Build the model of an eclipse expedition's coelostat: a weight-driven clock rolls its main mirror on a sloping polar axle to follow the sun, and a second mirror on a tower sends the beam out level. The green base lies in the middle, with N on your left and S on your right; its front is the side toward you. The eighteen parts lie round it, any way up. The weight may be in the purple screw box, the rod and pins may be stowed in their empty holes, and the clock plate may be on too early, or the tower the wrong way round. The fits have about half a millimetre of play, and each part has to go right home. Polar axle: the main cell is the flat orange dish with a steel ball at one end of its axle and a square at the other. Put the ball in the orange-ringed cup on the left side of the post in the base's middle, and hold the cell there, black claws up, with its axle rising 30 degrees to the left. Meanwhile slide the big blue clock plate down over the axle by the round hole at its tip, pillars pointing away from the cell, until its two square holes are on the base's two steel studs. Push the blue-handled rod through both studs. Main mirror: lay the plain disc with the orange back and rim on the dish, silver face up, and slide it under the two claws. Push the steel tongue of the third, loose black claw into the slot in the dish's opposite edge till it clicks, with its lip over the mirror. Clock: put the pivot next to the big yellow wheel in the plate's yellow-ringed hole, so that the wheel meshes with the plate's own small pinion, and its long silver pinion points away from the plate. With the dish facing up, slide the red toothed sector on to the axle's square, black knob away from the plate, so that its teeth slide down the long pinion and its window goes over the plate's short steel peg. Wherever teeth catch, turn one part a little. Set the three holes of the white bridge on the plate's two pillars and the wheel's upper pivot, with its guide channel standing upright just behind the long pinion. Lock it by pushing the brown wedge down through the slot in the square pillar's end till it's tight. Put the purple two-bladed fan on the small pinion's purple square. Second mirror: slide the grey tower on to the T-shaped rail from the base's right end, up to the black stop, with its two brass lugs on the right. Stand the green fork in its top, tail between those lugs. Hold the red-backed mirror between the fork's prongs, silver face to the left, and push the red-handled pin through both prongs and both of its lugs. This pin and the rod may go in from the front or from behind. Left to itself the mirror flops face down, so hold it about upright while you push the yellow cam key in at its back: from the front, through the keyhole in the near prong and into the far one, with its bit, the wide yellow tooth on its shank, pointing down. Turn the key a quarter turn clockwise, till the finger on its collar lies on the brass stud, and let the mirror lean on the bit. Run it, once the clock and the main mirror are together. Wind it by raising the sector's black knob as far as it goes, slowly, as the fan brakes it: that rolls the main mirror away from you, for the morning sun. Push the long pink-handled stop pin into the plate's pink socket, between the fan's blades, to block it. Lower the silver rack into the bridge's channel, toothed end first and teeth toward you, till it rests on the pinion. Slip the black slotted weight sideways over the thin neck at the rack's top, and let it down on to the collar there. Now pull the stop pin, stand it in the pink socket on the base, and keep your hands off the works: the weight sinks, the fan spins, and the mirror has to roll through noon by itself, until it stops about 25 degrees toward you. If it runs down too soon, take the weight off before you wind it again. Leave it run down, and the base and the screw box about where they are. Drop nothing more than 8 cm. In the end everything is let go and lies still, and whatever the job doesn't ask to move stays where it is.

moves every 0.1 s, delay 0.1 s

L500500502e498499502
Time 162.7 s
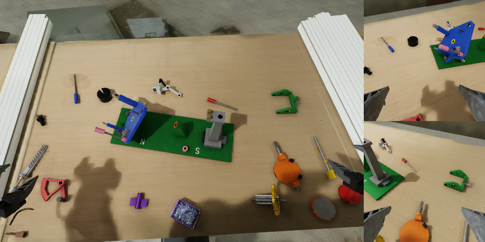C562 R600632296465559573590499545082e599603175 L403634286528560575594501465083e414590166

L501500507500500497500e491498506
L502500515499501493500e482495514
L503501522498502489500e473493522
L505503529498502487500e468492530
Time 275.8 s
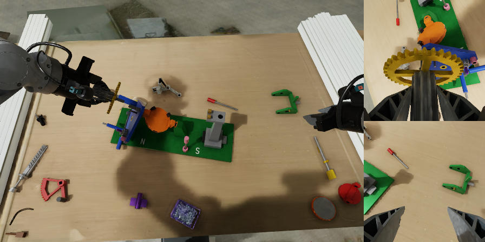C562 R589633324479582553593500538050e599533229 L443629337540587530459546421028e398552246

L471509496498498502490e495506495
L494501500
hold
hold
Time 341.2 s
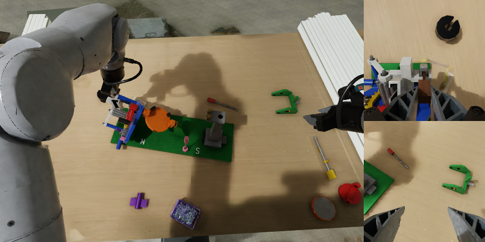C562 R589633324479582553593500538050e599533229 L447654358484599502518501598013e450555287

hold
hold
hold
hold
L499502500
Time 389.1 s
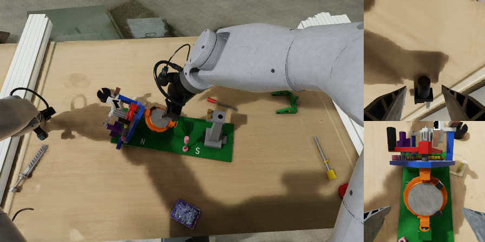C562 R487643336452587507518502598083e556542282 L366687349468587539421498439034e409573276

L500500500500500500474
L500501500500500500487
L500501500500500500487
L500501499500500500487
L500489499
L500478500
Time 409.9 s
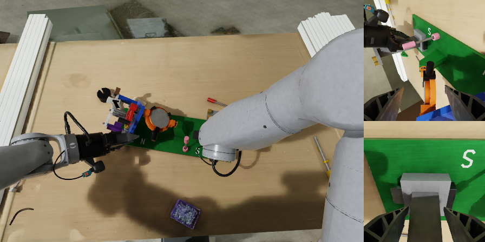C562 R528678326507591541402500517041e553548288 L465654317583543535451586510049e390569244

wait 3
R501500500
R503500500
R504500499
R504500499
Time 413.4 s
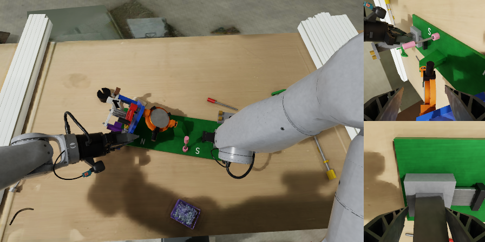C562 R538679325507591541401500517041e557547287 L465654317583543535451586510049e390569244

R505499498
R504499499
R504500499
R504500499
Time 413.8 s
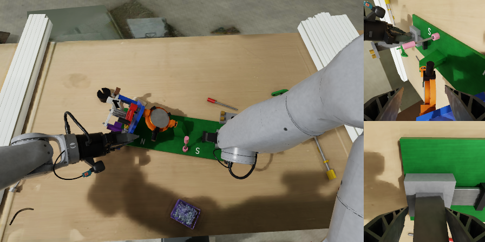C562 R539679325507591541401500517041e558547286 L465654317583543535451586510049e390569244

R504499498
R505499498
R505499499
R505500499
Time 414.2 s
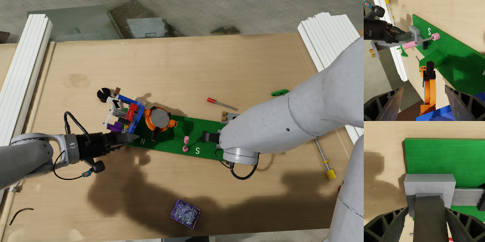C562 R541679324507591541401500517041e559547286 L465654317583543535451586510049e390569244

R504500499
R504499499
R504499499
R504499499
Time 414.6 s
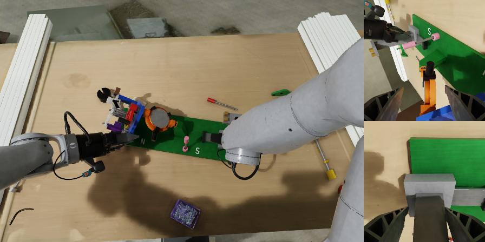C562 R542679324507591541401500517041e559546286 L465654317583543535451586510049e390569244

R505499499
R505500499
R505500499
R504500498
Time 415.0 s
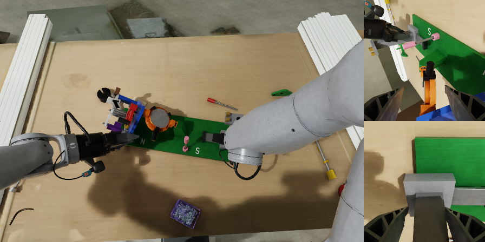C562 R543679324507591541401500517041e560546286 L465654317583543535451586510049e390569244

R504499498
R504499498
R504499499
R503500499
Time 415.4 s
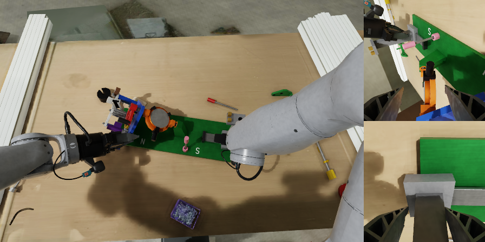C562 R544679324507591541401500517041e560546286 L465654317583543535451586510049e390569244

hold
hold
hold
R501499499500500500460
R500499499500500500460
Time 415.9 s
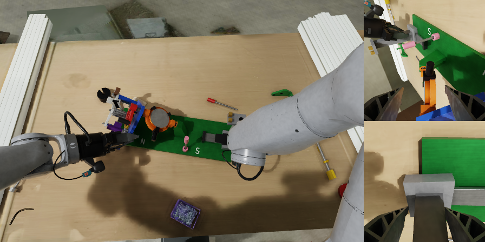C562 R545679324507591541401500517037e561546285 L465654317583543535451586510049e390569244

R500499500500500500469
R499500500500500500468
R499500500500500500468
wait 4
R501499500
R502499500
R503499499
R504500499
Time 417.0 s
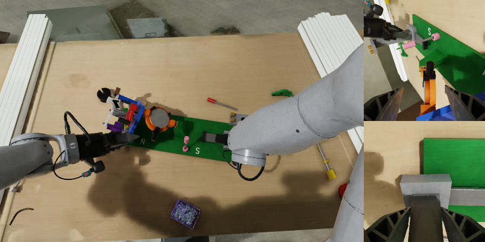C562 R545679323507591541401500517033e561546285 L465654317583543535451586510049e390569244

R500500500
hold
hold
hold
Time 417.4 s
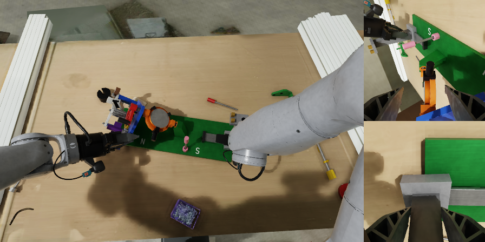C562 R546679323507591541402500517033e561546285 L465654317583543535451586510049e390569244

hold
R501500500
R503500500
R504500500
R505500499
R505500499
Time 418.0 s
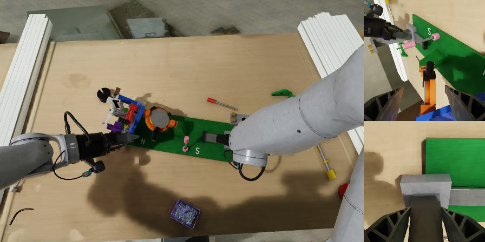C562 R546679323507591541401500517033e561546285 L465654317583543535451586510049e390569244

R505500499
R506500499
R506500499
R507500499
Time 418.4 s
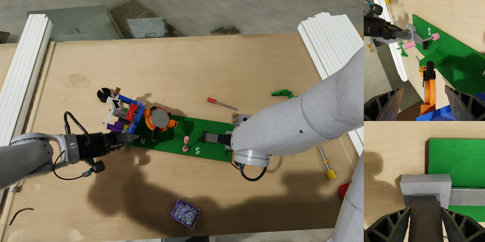C562 R547679323507591541401500517033e562546285 L465654317583543535451586510049e390569244

R506500499
R506500498
R506500498
R505500499
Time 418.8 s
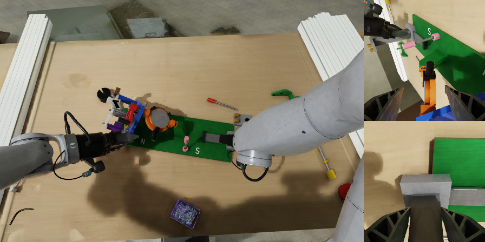C562 R548679323507591541401500517033e562545285 L465654317583543535451586510049e390569244

R504500499
R503500499
R503500499
R502500500
R502500500
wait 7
R505496499500492500490
R509493498500484500490
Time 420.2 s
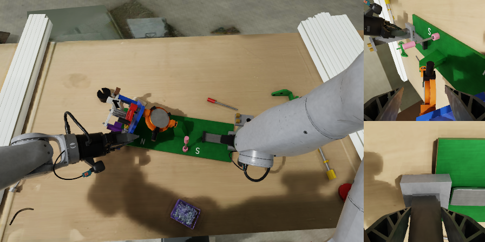C562 R549679323506591541401500515033e563545284 L465654317583543535451586510049e390569244

R510491499501481500490
R509491500501481500490
R507493500500482500490
R506494501500482500490
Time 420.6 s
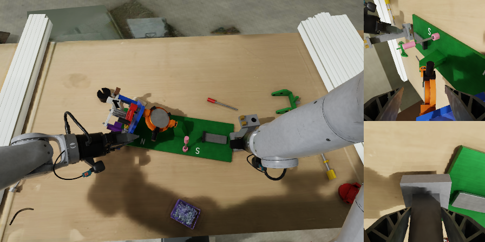C562 R553676322495591541401500488033e563541281 L465654317583543535451586510049e390569244

R504495502501481500490
R504496503501481500490
R504497503501481500490
R504497504501482500490
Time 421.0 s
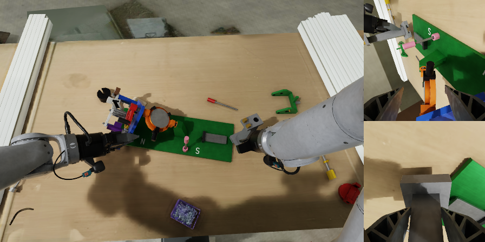C562 R554675321483591537408499460033e563540280 L465654317583543535451586510049e390569244

R503497503500482500490
R503498503500481500490
R503499503501481500490
R503499502501481500490
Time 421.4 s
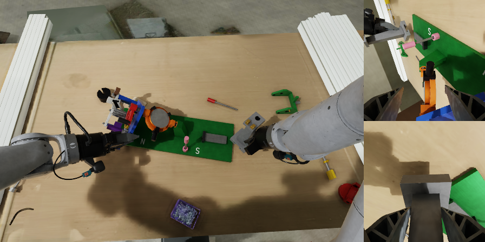C562 R556674322473591532422499437033e562540281 L465654317583543535451586510049e390569244

R502499501500481500490
R503499502500481500490
R502499503500481500490
R502500502500481500490
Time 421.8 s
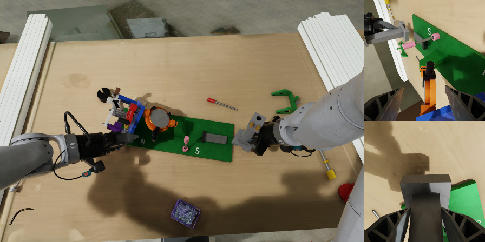C562 R557673322466591523443499418033e562542282 L465654317583543535451586510049e390569244

R501500502500481500490
R501500502500481500490
R500500502500481500490
R500500502500480500490
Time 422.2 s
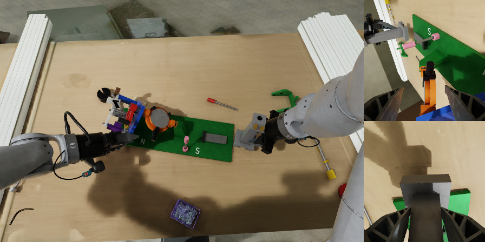C562 R557673323460591513467499405033e561545285 L465654317583543535451586510049e390569244

R499501502500480500490
R499501502500481500490
R499501501500481500490
R499501502500480500490
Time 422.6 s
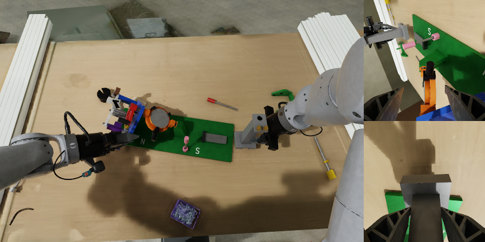C562 R557673323458591502495500400033e560548287 L465654317583543535451586510049e390569244

R498502502500480500490
R497502502500481500490
R495503501500480500490e509507503
R495503501500480500490e513506502
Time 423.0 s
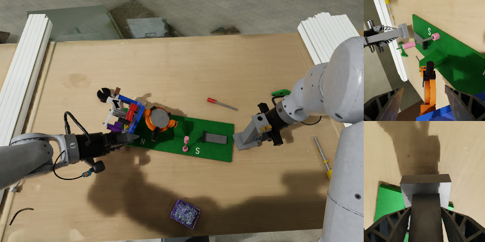C562 R558673324460591490523500403033e559551289 L465654317583543535451586510049e390569244

R494501503500482502490
R494501502500481501490
R495502502500480501490
R494502502500480501490e513508503
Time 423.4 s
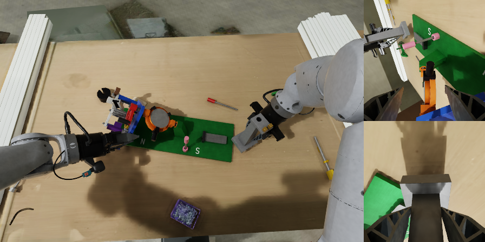C562 R557674324464591480549500413033e562554291 L465654317583543535451586510049e390569244

R494503503500481500490e518508502
R492501504500482502490
R493502502500481501490
R494503501500480501490
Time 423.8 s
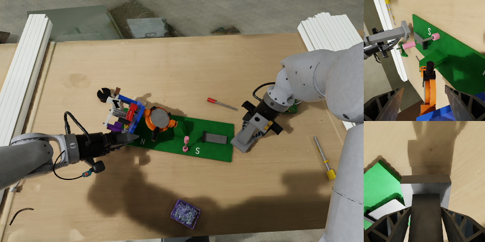C562 R556675325471591471571500430033e565557292 L465654317583543535451586510049e390569244

R492503502499481501490e512511503
R492503502500483500490e517511502
R492502502500489502490
R493502501500492502490
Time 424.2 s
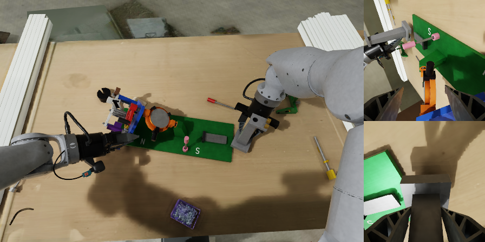C562 R554676326480591464586499450033e568561293 L465654317583543535451586510049e390569244

R496503501500492501490
R494502500500492501490e513509500
R495502500500493500490e516510500
R493501501500494502490
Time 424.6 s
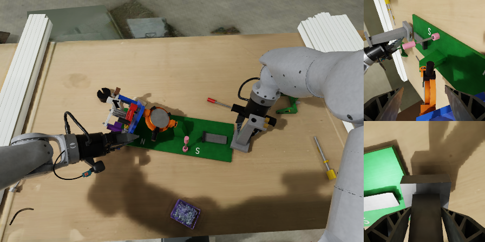C562 R553676326484591462592499460033e569563294 L465654317583543535451586510049e390569244

R495501500499495501490
R495502500499495501490
R496502500500494500490e509509500
R495502500500494500490e512510500
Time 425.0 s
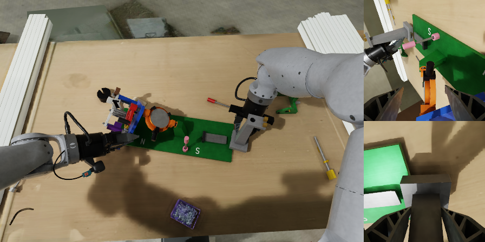C562 R552677326487591461594499467033e571565294 L465654317583543535451586510049e390569244

R493502500500495502490
R495502500500494501490
R495502500500494501490
R495501500500494500490
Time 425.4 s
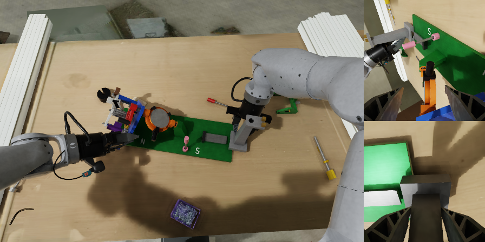C562 R551678326490591460597500474033e574568294 L465654317583543535451586510049e390569244

R496501500499497500490e504507501
R496500500e506506500
R497500500
hold
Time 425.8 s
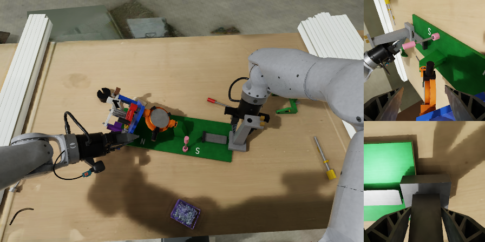C562 R550678326491591459597499478033e575570294 L465654317583543535451586510049e390569244

hold
hold
hold
hold
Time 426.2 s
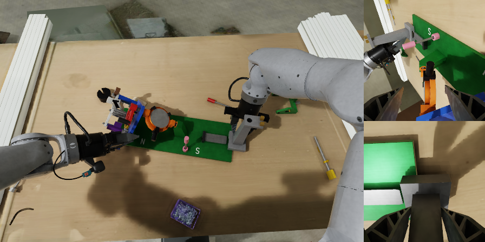C562 R550678326491591459597499478033e575570294 L465654317583543535451586510049e390569244

hold
R499501500
R498502500
R498503500
R497503501
R498502501e505505500
Re506504499
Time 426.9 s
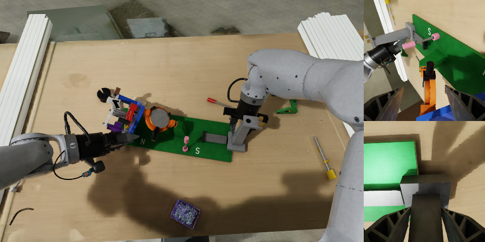C562 R549679326491591459598499478033e575571295 L465654317583543535451586510049e390569244

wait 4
R499500500
R498500500
R497500501
R496500501
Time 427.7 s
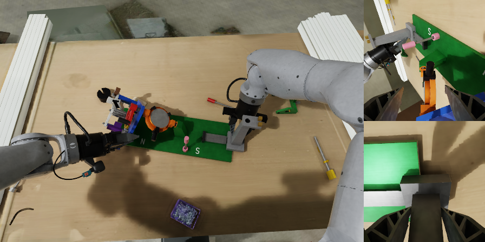C562 R549679327491591459597500478033e576572294 L465654317583543535451586510049e390569244

R495500501e504505500
R495500500e505505500
R495501500
R497500500
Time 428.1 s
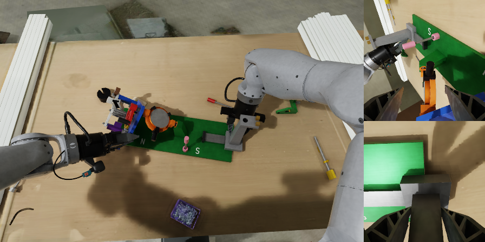C562 R547679327491591459598499478033e576573295 L465654317583543535451586510049e390569244

R496500500
R495500501
R495500501
R496500500
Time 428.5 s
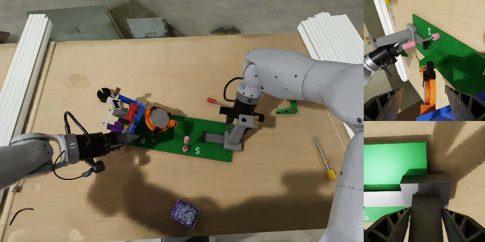C562 R546679327491591459597499478033e576573295 L465654317583543535451586510049e390569244

R496500500e504504500
R497500500e504504499
hold
hold
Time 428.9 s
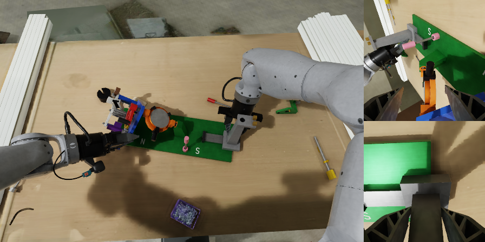C562 R545679327491591459597499478033e577574295 L465654317583543535451586510049e390569244

hold
R500500500500500500514
R500500500500499500507
R498500500500499500505
R497500501
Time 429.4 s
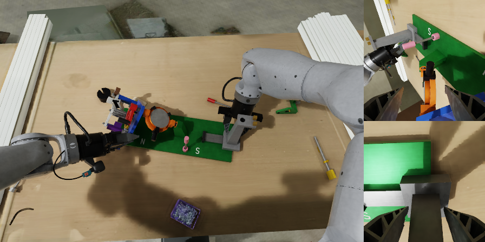C562 R545679327491591459598500478040e577574295 L465654317583543535451586510049e390569244

R496500501
R496500500
R496500500
R495500500
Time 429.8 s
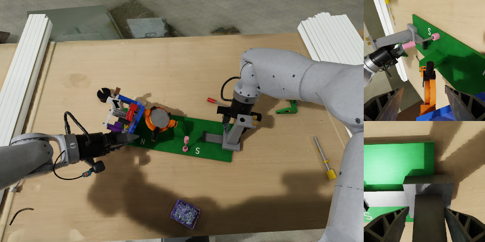C562 R544679328492591459598499478039e576575295 L465654317583543535451586510049e390569244

R495500500
R495500500e502504500
R495500501e502504500
R495500501
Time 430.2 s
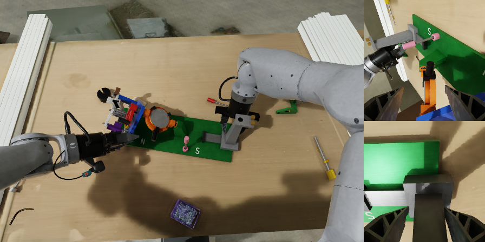C562 R543679328492591459598499479039e575575295 L465654317583543535451586510049e390569244

R496500500
R495500500
R495500500
R496500500
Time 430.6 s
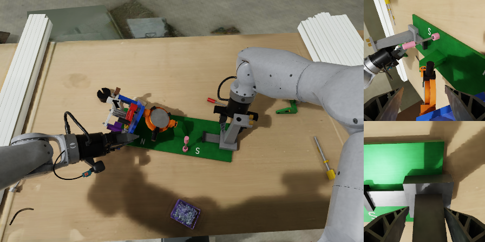C562 R542679328492591459598499478039e575576296 L465654317583543535451586510049e390569244

R496500500
R495500500
R495500500
R495500500
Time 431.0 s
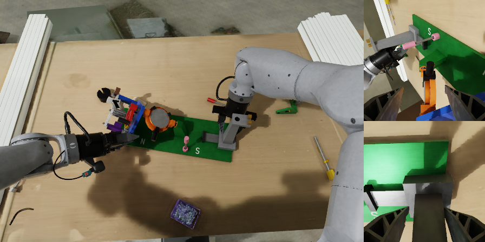C562 R540679328492591459598499478039e574576296 L465654317583543535451586510049e390569244

R495500501
R495500501
R495500500
R494500500
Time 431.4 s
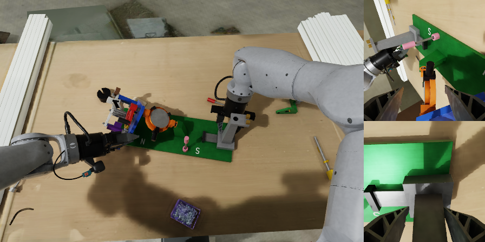C562 R539679329492591459598499479039e574576296 L465654317583543535451586510049e390569244

R494500500
R495500500
R495500500
R495500500
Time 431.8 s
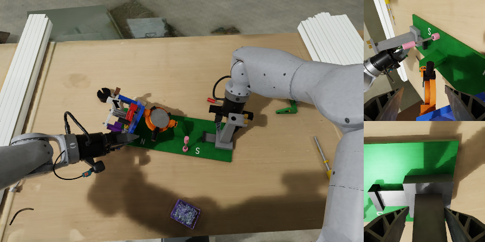C562 R538679329492591459598499478039e573576296 L465654317583543535451586510049e390569244

R495500501
R496500500
R495500500
R495500500
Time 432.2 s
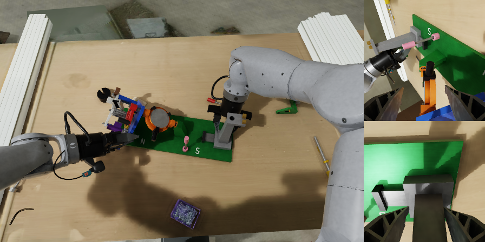C562 R537679329492591459598499478039e572576297 L465654317583543535451586510049e390569244

R495500500
R495500500
R495500500
R495500500
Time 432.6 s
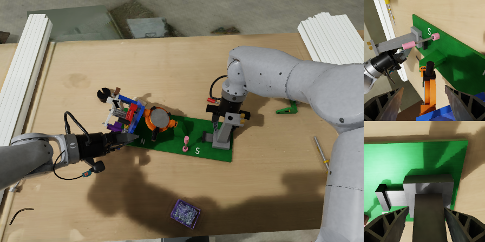C562 R535679329492591459598499478039e571576297 L465654317583543535451586510049e390569244

R495500501
R495500501
R495500500
R495500500
